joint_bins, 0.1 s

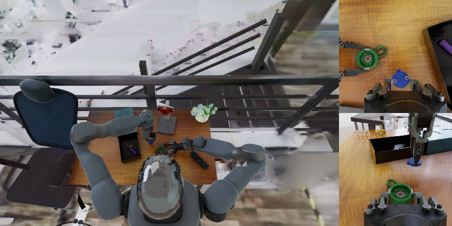R joints 6 44 -77 92 54 7 -24, 415 31 12, 8 86 -50, 99 -10 -1, 52. L joints -37 -57 86 -94 11 -32 64, 463 115 53, 0 0 -100, 8 100 0, 37. Camera -94 -32 1268, 55 1 -84, -1 -100 -1

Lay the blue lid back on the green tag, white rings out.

128 128 128 128 128 128 128 26 127 124 127 125 128 127 129 0
